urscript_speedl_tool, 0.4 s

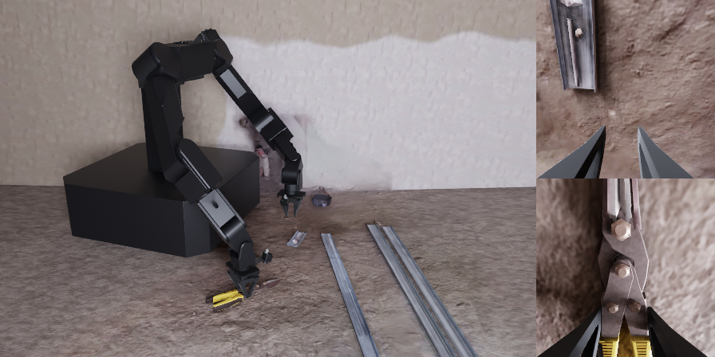R -74 859 1327, 5 100 3, 54 0 -84, 43. L 93 813 1809, 0 100 -2, -95 1 32, 32. Camera 878, 0 34 94, 100 0 0

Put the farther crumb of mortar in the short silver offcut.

speedl(in_tool([0.006, -0.008, -0.042, 0.00, 0.00, 0.00]), a=5) # right
rq_move(255) # right
speedl(in_tool([-0.119, 0.075, 0.015, 0.00, -0.27, -0.07]), a=5) # left
rq_move(173) # left
